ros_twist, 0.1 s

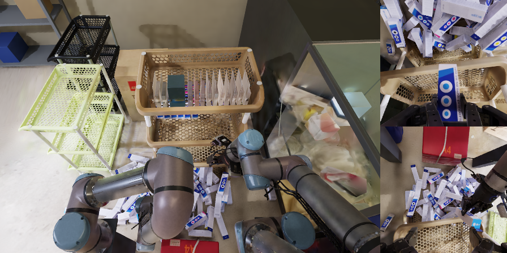R 284 -152 118, 12 25 -96, 0 97 25, 88. L 341 20 -92, 78 -18 -60, 21 98 -2, 40. Camera -114 -22 1028, 56 0 -83, -1 -100 -1

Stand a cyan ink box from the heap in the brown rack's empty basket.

right_twist: {linear: {x: 0.000, y: 0.000, z: 0.000}, angular: {x: 0.00, y: 0.00, z: 0.00}}
right_gripper: {position: 0.088}
left_twist: {linear: {x: 0.057, y: -0.003, z: -0.019}, angular: {x: -0.01, y: -0.12, z: 0.12}}
left_gripper: {position: 0.000}
